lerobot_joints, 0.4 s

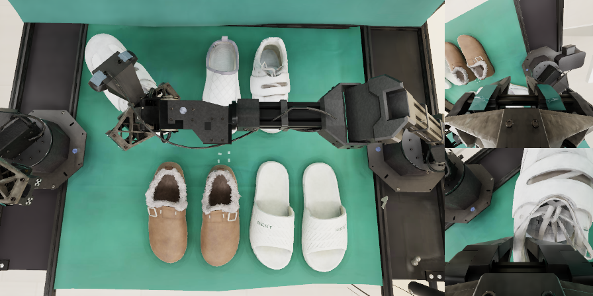R joints 0 46 -47 -17 59 47, 48 202 161, 26 53 -81, 76 -63 -17, 13. L joints -46 -43 36 0 97 62, -100 364 248, 1 -1 -100, 32 95 0, 37. Camera -149 10 767, 21 0 -98, 1 -100 0
{"right_j1.pos": 0.4, "right_j2.pos": 46.2, "right_j3.pos": -46.7, "right_j4.pos": -17.2, "right_j5.pos": 59.0, "right_j6.pos": 47.2, "right_grip.pos": 19, "left_j1.pos": -45.7, "left_j2.pos": -43.0, "left_j3.pos": 36.2, "left_j4.pos": 0.4, "left_j5.pos": 96.7, "left_j6.pos": 62.1, "left_grip.pos": 54}

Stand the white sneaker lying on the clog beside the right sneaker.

{"right_j1.pos": 0.3, "right_j2.pos": 45.5, "right_j3.pos": -46.2, "right_j4.pos": -17.4, "right_j5.pos": 58.7, "right_j6.pos": 46.8, "right_grip.pos": 0, "left_j1.pos": -45.7, "left_j2.pos": -43.0, "left_j3.pos": 36.2, "left_j4.pos": 0.4, "left_j5.pos": 96.7, "left_j6.pos": 62.1, "left_grip.pos": 55}
